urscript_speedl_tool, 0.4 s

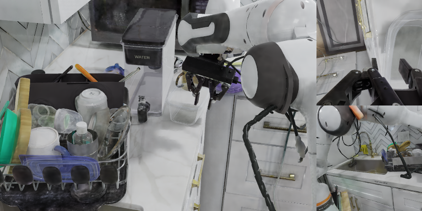R 138 636 1044, -10 99 4, -91 -10 40, 39. Camera 689, 0 53 85, 100 0 0

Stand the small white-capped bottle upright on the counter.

speedl(in_tool([0.001, 0.000, -0.001, 0.00, 0.00, 0.00]), a=5)
rq_move(144)
